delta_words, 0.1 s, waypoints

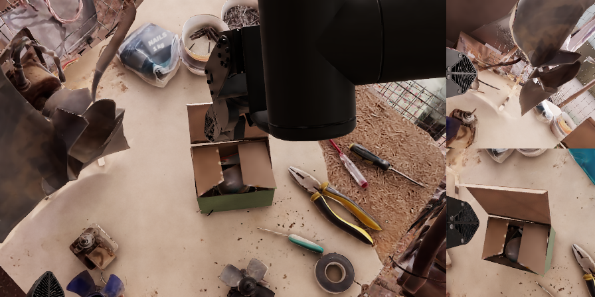R -11 625 264, -24 97 5, 25 11 -96, 0. L -256 665 50, -20 26 94, 72 69 -4, 0. Camera 831, 0 93 36, 100 0 0

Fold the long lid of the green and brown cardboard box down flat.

R right 5 up 20 away 27 ccw 1 tipright 1 L down 1
